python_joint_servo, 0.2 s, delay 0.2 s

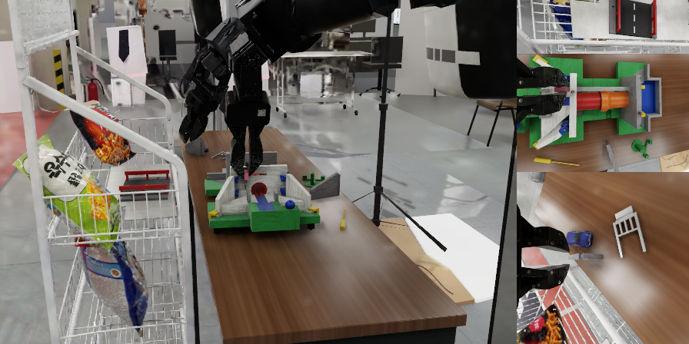R joints 92 -132 -49 -54 19 -5 39, 562 -568 59, 29 -40 -87, 81 59 0, 22. L joints -85 21 -98 -81 35 46 -49, 499 0 121, -2 -30 -95, -100 8 0, 7. Camera 698 1046 438, -20 -94 -29, -98 21 0
right.servo_j([1.603, -2.307, -0.862, -0.938, 0.335, -0.079, 0.674])
right.gripper.move(0.022)
left.servo_j([-1.479, 0.368, -1.712, -1.407, 0.607, 0.796, -0.858])
left.gripper.move(0.007)

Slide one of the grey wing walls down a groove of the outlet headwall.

right.servo_j([1.648, -2.341, -0.867, -0.878, 0.318, -0.086, 0.645])
right.gripper.move(0.021)
left.servo_j([-1.477, 0.370, -1.714, -1.410, 0.607, 0.799, -0.855])
left.gripper.move(0.000)
